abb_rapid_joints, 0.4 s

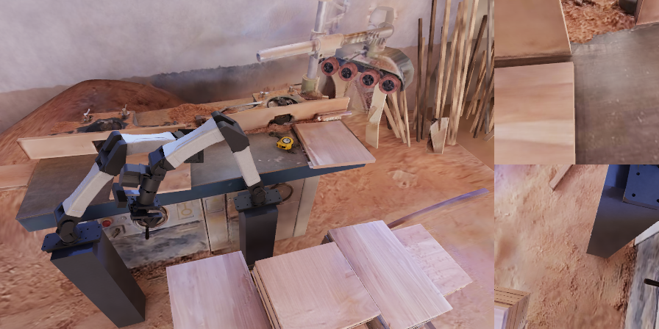R joints 97 105 83 -39 -4 -7, -56 58 110, -14 48 -87, 96 26 -1, 74. L joints -69 143 122 -47 -45 -51, 283 -109 40, 76 0 -66, -10 -99 -11, 74. Camera -708 -130 927, 70 -18 -69, -25 -97 0
T_ROB_R: MoveAbsJ [96.8,105.0,83.5,-38.7,-4.4,-7.4], vmax, fine, tool0;
T_ROB_R: g_MoveTo 73.6;
T_ROB_L: MoveAbsJ [-68.8,142.8,122.0,-46.5,-44.7,-50.7], vmax, fine, tool0;
T_ROB_L: g_MoveTo 73.7;

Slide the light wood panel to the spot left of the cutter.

T_ROB_R: MoveAbsJ [96.8,105.0,83.1,-38.0,-4.5,-7.3], vmax, fine, tool0;
T_ROB_R: g_MoveTo 72.8;
T_ROB_L: MoveAbsJ [-67.9,143.7,114.9,-41.6,-43.9,-50.8], vmax, fine, tool0;
T_ROB_L: g_MoveTo 72.7;
